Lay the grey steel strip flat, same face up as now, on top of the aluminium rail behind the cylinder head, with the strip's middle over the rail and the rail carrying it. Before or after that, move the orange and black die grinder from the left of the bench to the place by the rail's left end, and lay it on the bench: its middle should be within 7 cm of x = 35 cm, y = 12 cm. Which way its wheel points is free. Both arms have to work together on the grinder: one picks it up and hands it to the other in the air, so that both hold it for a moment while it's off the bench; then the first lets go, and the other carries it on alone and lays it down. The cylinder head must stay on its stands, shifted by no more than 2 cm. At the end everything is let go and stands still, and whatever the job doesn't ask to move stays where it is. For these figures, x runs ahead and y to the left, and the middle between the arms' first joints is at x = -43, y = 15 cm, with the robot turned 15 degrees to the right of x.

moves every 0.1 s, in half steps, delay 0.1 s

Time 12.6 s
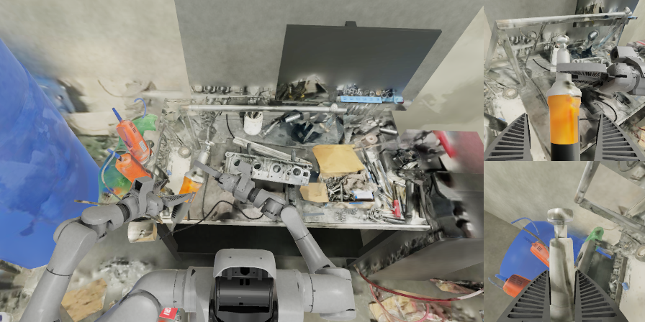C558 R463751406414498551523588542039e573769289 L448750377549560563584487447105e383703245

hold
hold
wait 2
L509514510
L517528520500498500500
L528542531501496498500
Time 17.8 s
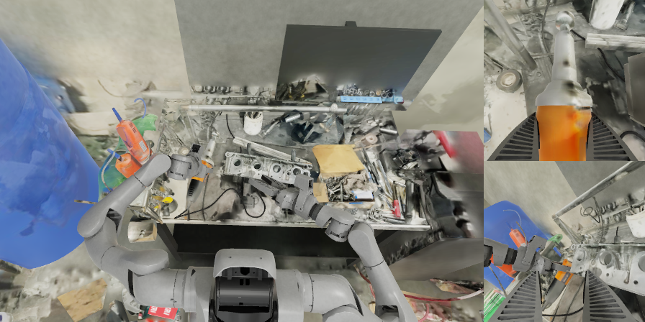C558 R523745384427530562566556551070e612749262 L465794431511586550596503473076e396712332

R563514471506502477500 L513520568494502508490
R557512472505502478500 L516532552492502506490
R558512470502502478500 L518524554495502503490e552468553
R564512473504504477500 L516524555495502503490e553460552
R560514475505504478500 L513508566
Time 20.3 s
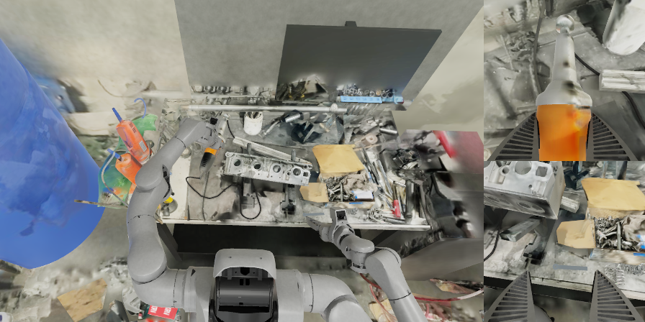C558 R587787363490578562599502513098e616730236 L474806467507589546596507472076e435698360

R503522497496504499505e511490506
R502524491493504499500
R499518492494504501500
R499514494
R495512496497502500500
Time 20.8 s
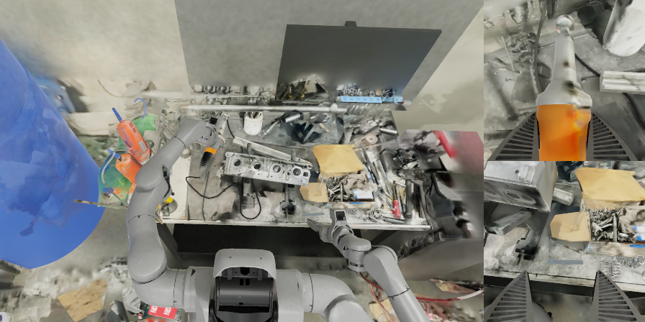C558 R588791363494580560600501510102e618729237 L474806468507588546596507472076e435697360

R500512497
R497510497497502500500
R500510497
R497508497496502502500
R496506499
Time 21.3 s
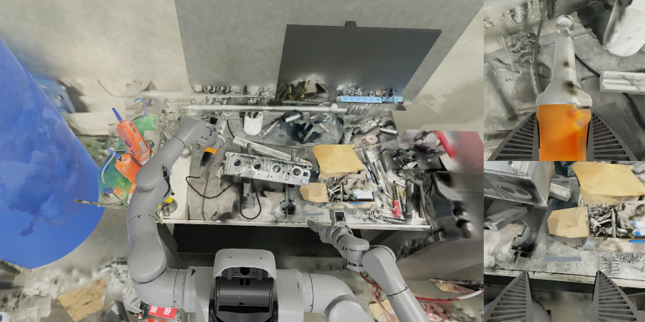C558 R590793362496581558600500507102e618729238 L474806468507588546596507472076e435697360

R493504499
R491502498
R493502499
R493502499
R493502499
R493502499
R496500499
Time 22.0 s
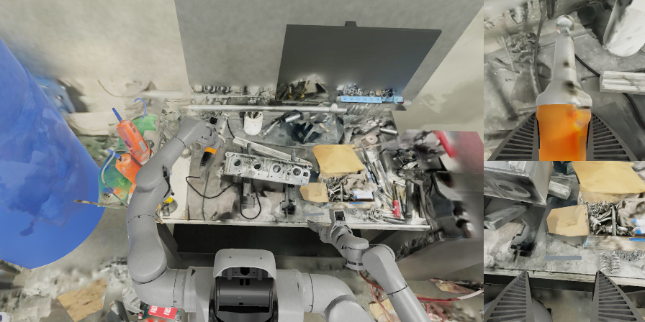C558 R589794362496581558600500507102e619729239 L474806468507588546596507472076e435697360

hold
hold
hold
L500508500
L500514500
L500518500
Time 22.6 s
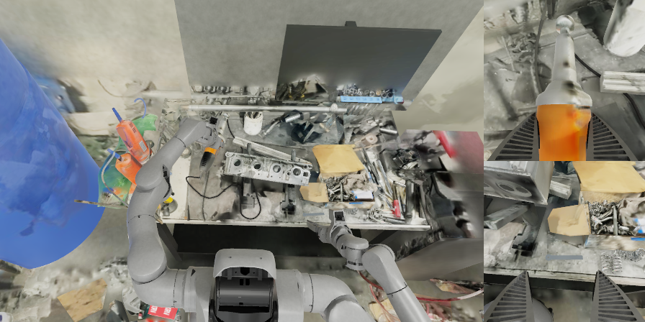C558 R589794362495582558600501507102e619729239 L474806468507588547596507473076e435698360

L500516497
L500514497
L500514497
L500516497
L500518497
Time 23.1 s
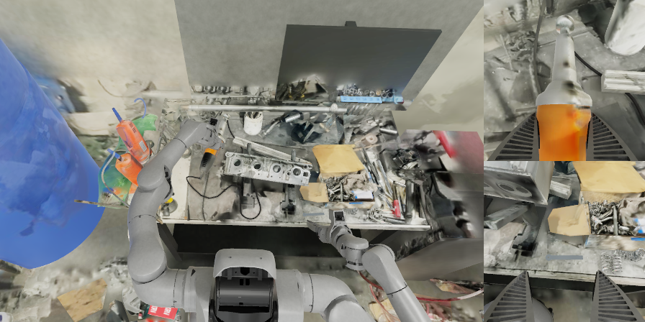C558 R589794362495582558600501507102e619729239 L474809468507588547596507473076e436698360

L500516497
L500510497
L500508497
L500506497e491508498
L500506497e491508498
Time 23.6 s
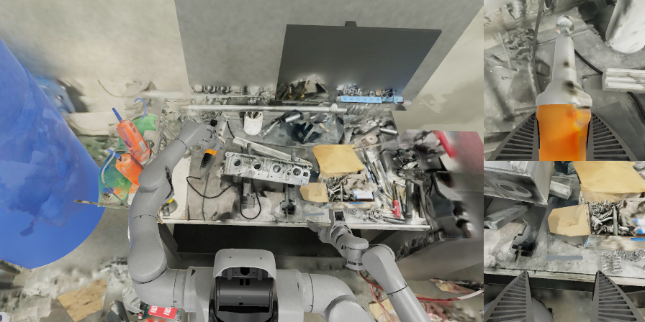C558 R589794362495581558600501507102e619729239 L473809469507588547596507473076e437699360

L500510490
L500510487
L499504494
L499502494
hold
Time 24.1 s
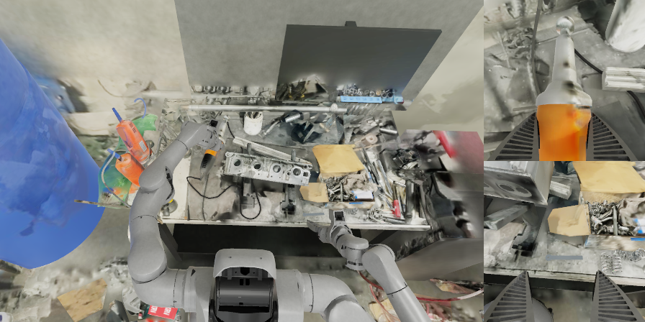C558 R589794362495582558600501507102e619729239 L474811468507588546596507472076e437700360

hold
L496500502
L496500502
hold
hold
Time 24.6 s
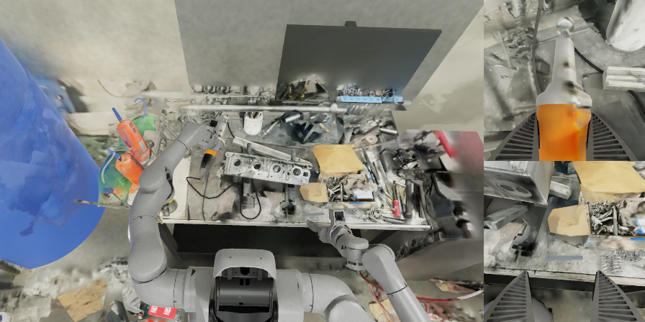C558 R589794362495582558600501507102e619729239 L473811468507588546596507472076e436700360

hold
L502500501501500498521
L502500501501500498521
L499500502502500501520
L496504499502500501505
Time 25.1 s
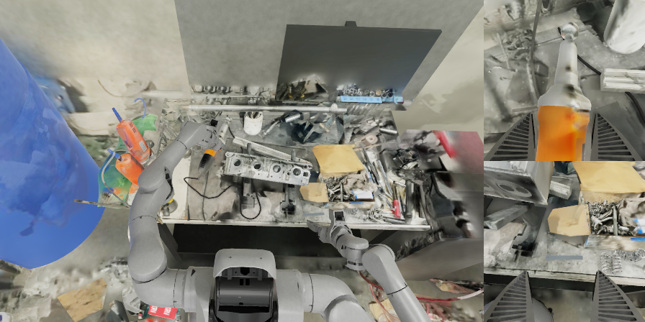C558 R589794362495582558600501507102e619729239 L474810468507588547596507472094e436700359

L500506497
L497506497
hold
L498488490
L497476482
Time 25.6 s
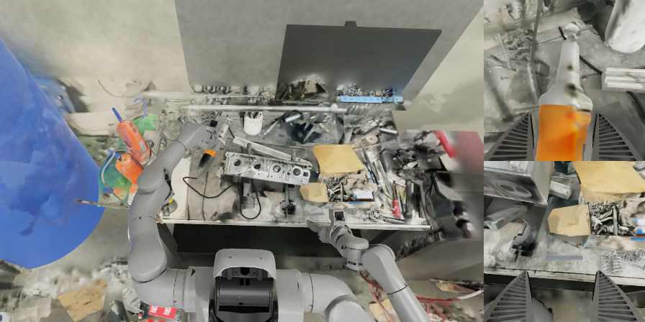C558 R589794362495582558600501507102e619729239 L474809468507587548596507472095e433701358

L490460468
L484454453
L478444445500500500500
L476440438503500500500
L464440431508500499500
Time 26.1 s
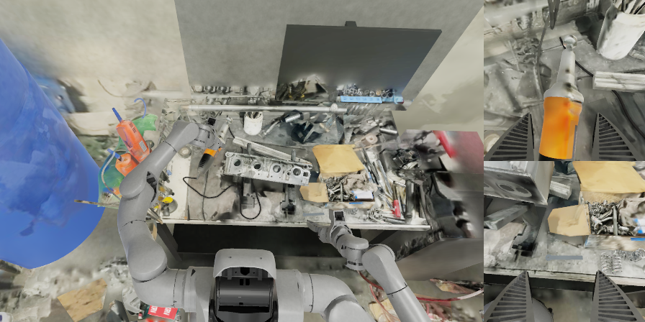C558 R589794362495582558600501507102e619729239 L473794459509586550596505474095e417702351

L460442426513500497500
L455444426519496495500
L454442428522494492500
L452444424523494491500
L450444422523494491500e414464382
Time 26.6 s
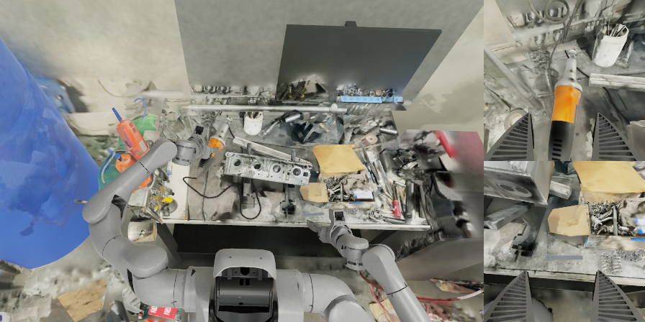C558 R589794362495582558600501507102e619729239 L465776443513575565597503477095e395703332

L456454425519494493500e430452390
L459454437519494493500
L470466449515496494500
L472476456513498497500
L480482471508498499500
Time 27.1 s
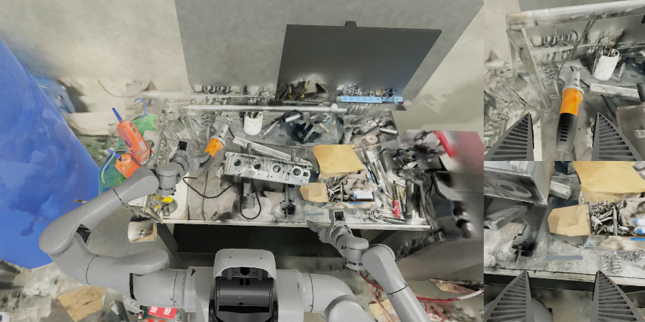C558 R589794362495582558600501507102e619729239 L458765429515563576598499481095e382694311

L485488480
L495492491
L498494496
hold
L503496500
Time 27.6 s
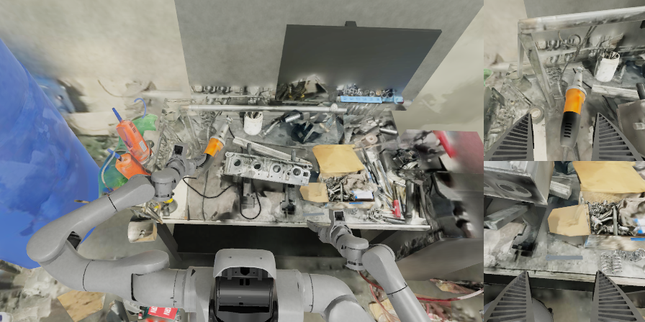C558 R589794362495582558600501507102e619729239 L455764426514562577598500482095e381689306

L504498498
L504498498
hold
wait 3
R501512524487500500500
R501524545474500500500
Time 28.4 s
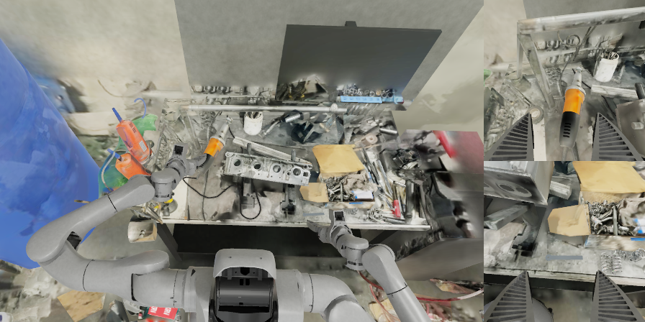C558 R589795362495584554600502506102e622726245 L456764426514562577598500482095e381689305

R506530568473498495500
R507532570475498492500
R508522553484498494500
R508522540495498496500
R499532523
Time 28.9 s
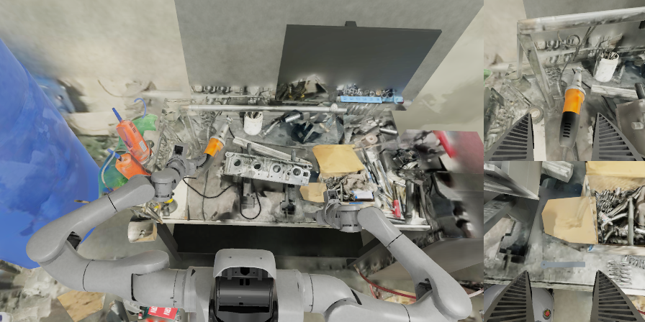C558 R589803374496592538600502507102e633715273 L456764426514562577598500482095e381689305

R502532520
R503526518500500497500
R504522514
R503518513e500504516
R504512514
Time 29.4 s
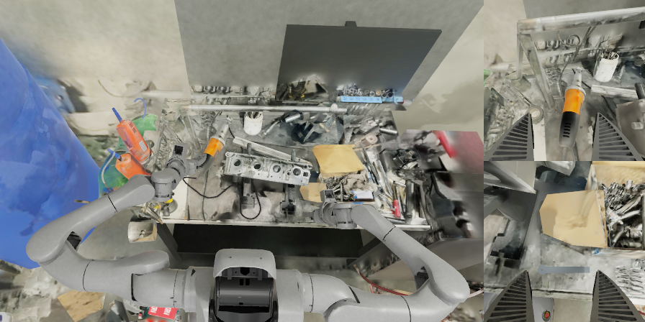C558 R588811375496593536600501507102e633712278 L456764426514562577598500482095e381689305

R505498525
R504506514
R503508513
R504506514
R504502517
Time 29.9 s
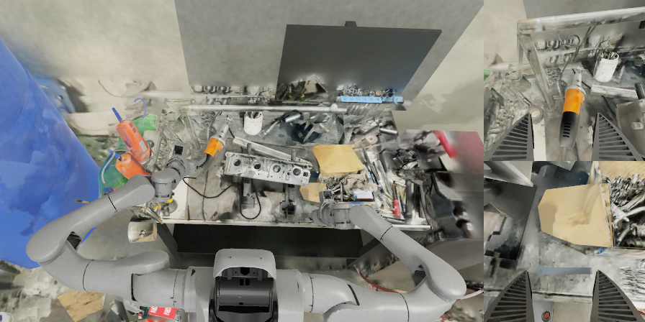C558 R588813378496593537600501507102e633714279 L456764426514562577598500482095e381689305

R504500511
R504498508e497512503
R503500505e499512502
R503500505
R505500504
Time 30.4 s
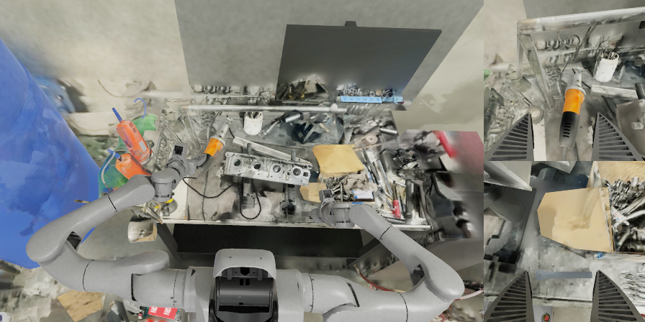C558 R589813379497593538600501507102e633715280 L456764426514562577598500482095e381689305

hold
hold
hold
R499508502
R500512503
R502508510
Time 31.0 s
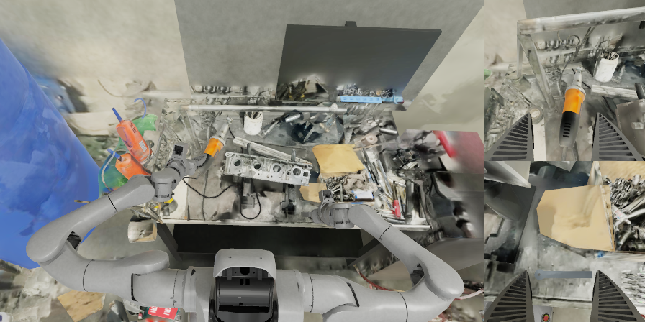C558 R589815379497593537600501507102e633715280 L456764426514562577598500482095e381689305

R501506511e495528503
R501500511e490540500
R500496516
R500500500500500500500
R500500500
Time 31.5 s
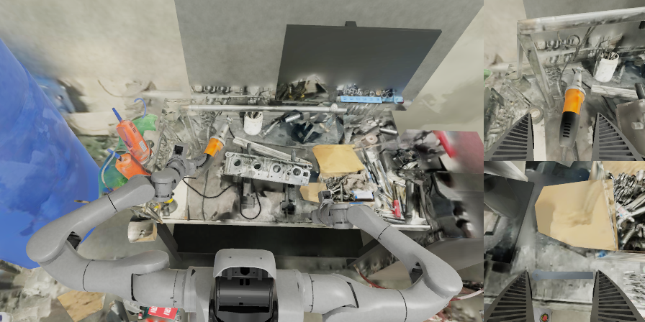C558 R589816379497593537600500508102e633716281 L456764426514562577598500482095e381689305

R497494497
R498490499
R497482495
R495492488
R493504486
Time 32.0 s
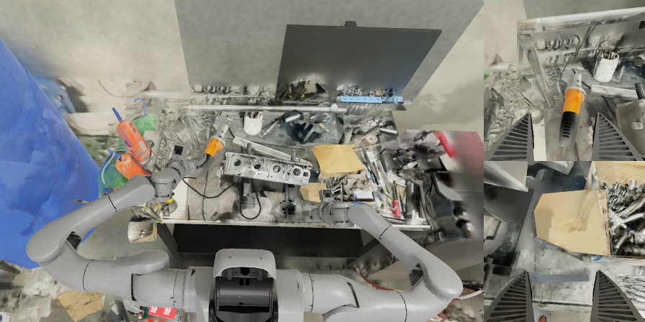C558 R590814379498593538600499508102e633717280 L456764426514562577598500482095e381689305

R495502493
R497502495
R497502495
R495500496
R494502501499502504500
R493504505
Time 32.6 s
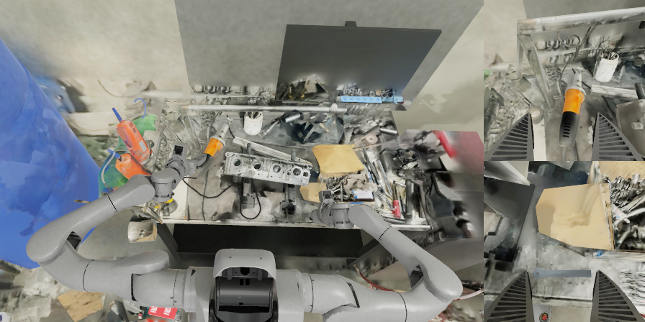C558 R589814378497593537600500508102e633718280 L456764426514562577598500482095e381689305

R495504506497502503500
R499498507e495526503
R503492513e493532496
R499498507
R503500505
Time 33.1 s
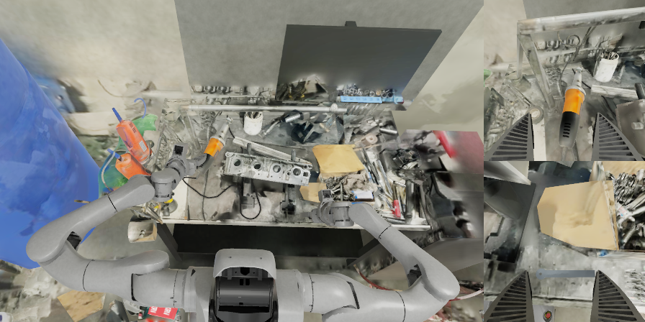C558 R588815379495593535600502507102e632720281 L456764426514562577598500482095e381689305

R505500504
hold
hold
hold
hold
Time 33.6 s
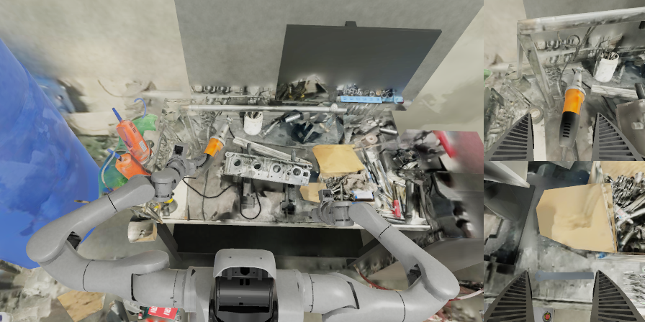C558 R588815379496593536600502507102e632720281 L456764426514562577598500482095e381689305

hold
R500500500500500500495
R500500500500500500495
R501500498500500500495
R501500498500500500495
R500500500500500500495
R500500500500500500495
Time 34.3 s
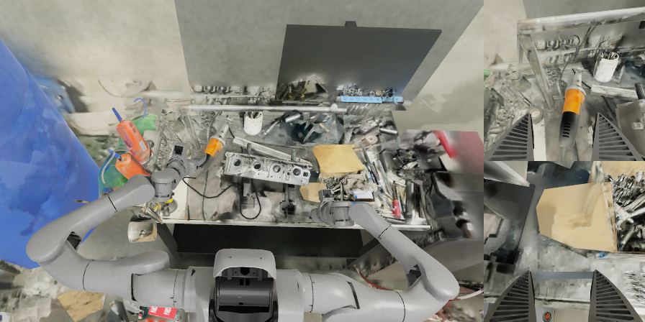C558 R588815379496593536600502507092e632720281 L456764426514562577598500482095e381689305

R500500500500500500495
R500500500500500500495
R500500500500500500495
R500500500500500500495
R500500500500502500495
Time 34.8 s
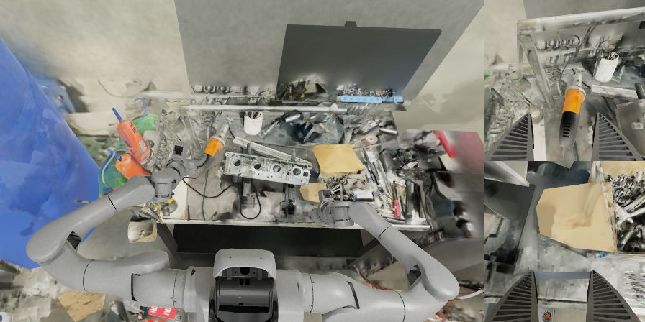C558 R588815379496593536600502507083e632720281 L456764426514562577598500482095e381689305

R499500502500502500495
R496500499500500500495
R496498499502500501495
R497498500502500501495
R499506494500500500495
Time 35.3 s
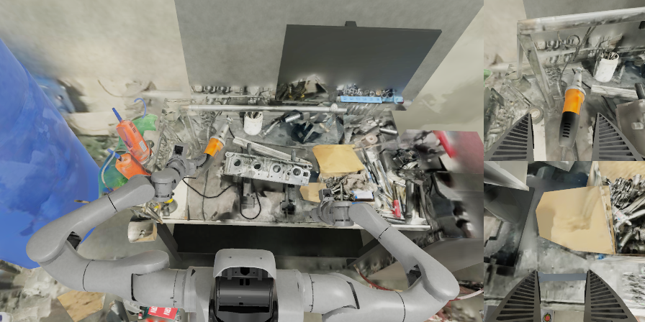C558 R588815379496593536600502506073e632720280 L456764426514562577598500482095e381689305

R501502498500500500495
R500500500500500500495
R501500498500500500495
R500500500500500500495
R502500501500500500495
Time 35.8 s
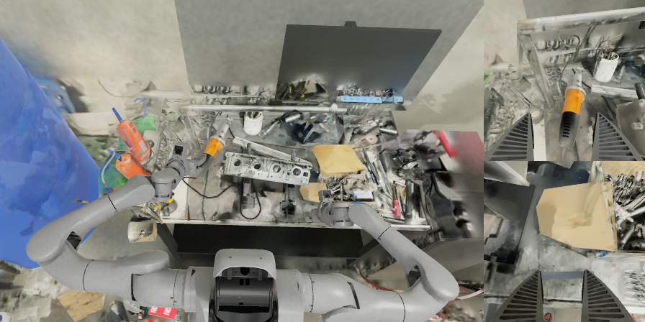C558 R588815379496593536600502506063e632720280 L456764426514562577598500482095e381689305

R500498503500500500495
R500498503500500500495
R502500501500500500495
R500500500500500500495
R498500499500500500495
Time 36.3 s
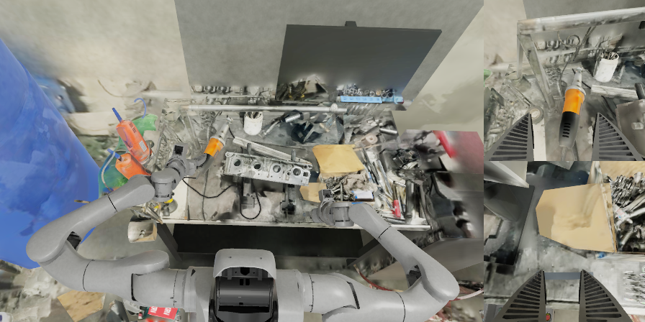C558 R588815379496593536600502506053e632720280 L456764426514562577598500482095e381689305

R498500499500500500495
R500500500500500500495
R500500500500500500495
R500500500500500500495
R500500500500500500495
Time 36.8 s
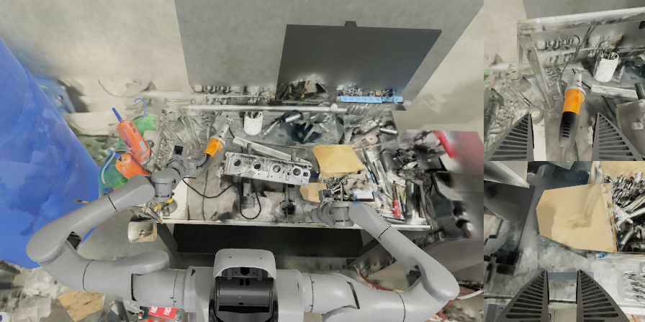C558 R588815379496593536600502506044e632720280 L456764426514562577598500482095e381689305

R500500500500500500495
R500500500500500500495
R500500500500500500495
R500500500500500500495
R500500500500500500495
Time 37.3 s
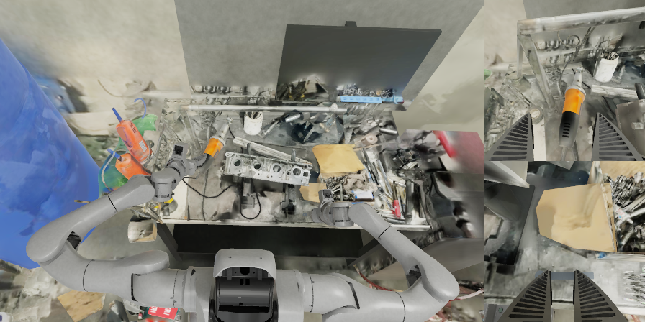C558 R588815379496593536600502506034e632720280 L456764426514562577598500482095e381689305

R500500500500500500495
R500500500500500500495
R500500500500500500495
R500500500500500500495
R500500500500500500495
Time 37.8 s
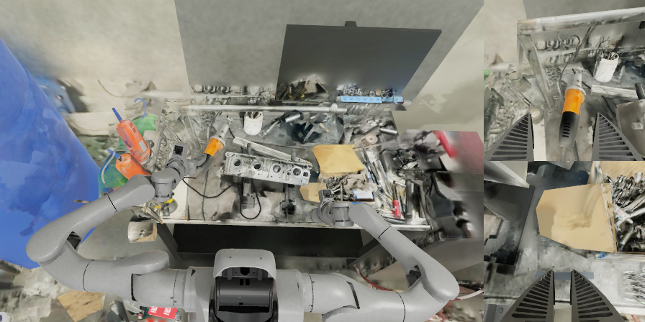C558 R588815379496593536600502506024e632720280 L456764426514562577598500482095e381689305

R500500500500500500495
R500500500500500500495
R500500500500500500495
R500500500500500500495
R500500500500500500495
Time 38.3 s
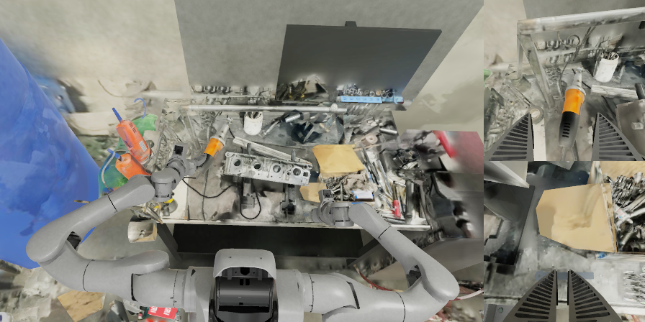C558 R588815379496593536600502506014e632720280 L456764426514562577598500482095e381689305

R500500500500500500495
R500500500500500500495
R500500500500500500495
R500500500500500500495
hold
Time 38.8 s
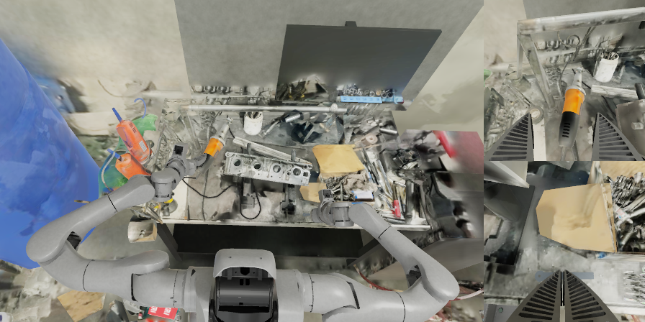C558 R588815379496593536600502506000e632720280 L456764426514562577598500482095e381689305

hold
hold
R500500500500500500540
R500500500500500500540
R500500500500500500540
R500500500500500500540
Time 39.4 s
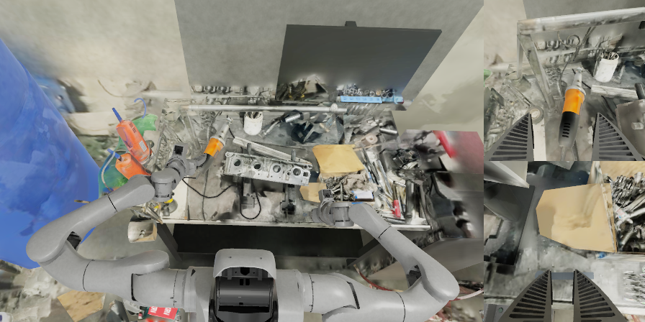C558 R588815379496593536600502506044e632720280 L456764426514562577598500482095e381689305

R500500500500500500540
R500500500500500500540
R500500500500500500528
R500500500500500500515
R500500500500500500505
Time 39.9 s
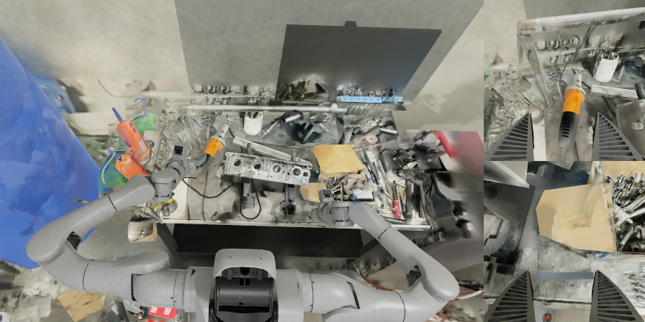C558 R588815379496593536600502506102e632720280 L456764426514562577598500482095e381689305

hold
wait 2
R502500504
R505500507501500498500
R505498509e488536498
R502498507e488536498
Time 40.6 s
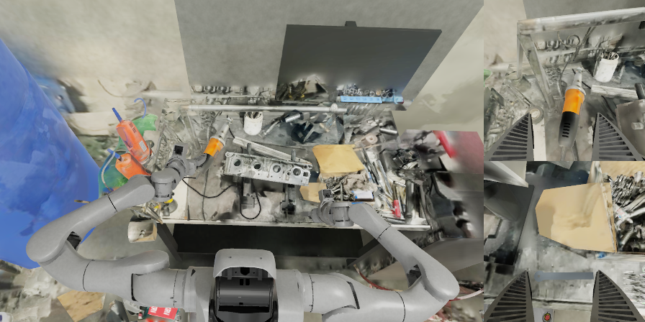C558 R589815380497593536600501506103e632721280 L456764426514562577598500482095e381689305

R498500506
R502498504
R503498503
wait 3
R503502503
R503506503
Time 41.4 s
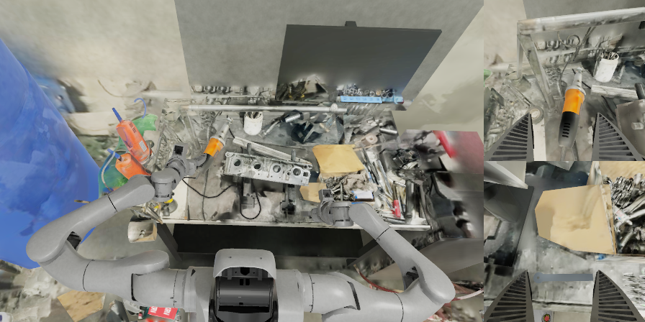C558 R589815380497593537600501506103e630725280 L456764426514562577598500482095e381689305

R500508500e485536496
R497508497e483544496
R493504502
R496502505
R499504502
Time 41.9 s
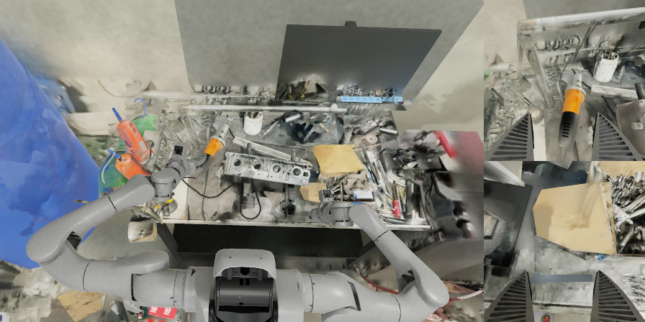C558 R589816380497593537600501506103e628730279 L456764426514562577598500482095e381689305

R498504499e494512501
R497502497e494510501
hold
hold
hold
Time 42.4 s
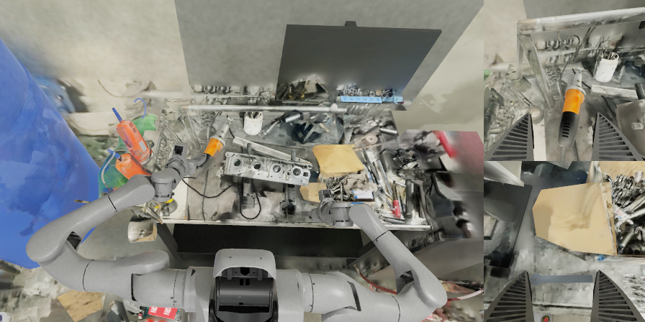C558 R589817380497593537600501506103e628731279 L456764426514562577598500482095e381689305

hold
R498502499500498500495
R498502499500498500495
R498502499500500500495
R497500497498500499495
R498500499500500500495
R501500498500500500495
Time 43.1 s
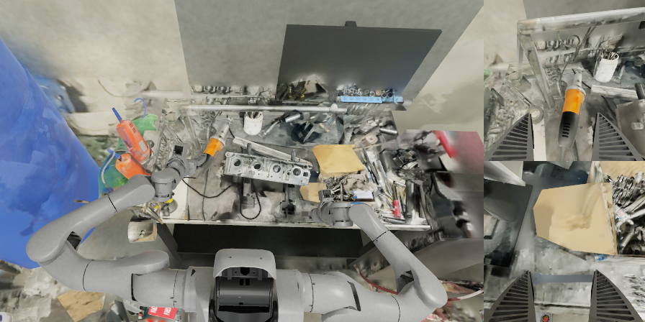C558 R589816380497593537600501507094e628731279 L456764426514562577598500482095e381689305

R501500498500500500495
R500500500500500500495
R500500500500500500495
R501500498500500500509
hold
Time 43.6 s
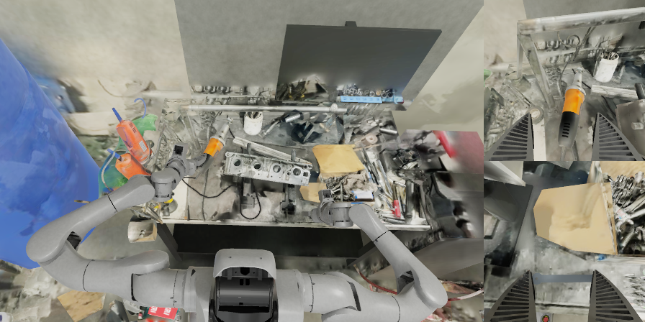C558 R589816380497593537600501507093e628731279 L456764426514562577598500482095e381689305

hold
hold
hold
R500470500
R500440500
R497414497
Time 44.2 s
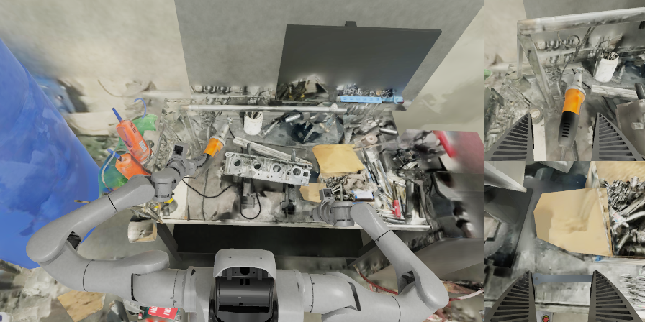C558 R589810381497593538600501506093e629729279 L456764426514562577598500482095e381689305

R498402493
R497392495508498499500
R492390494518496500500
R480412481526494506500e485532430
R477428478530494507500
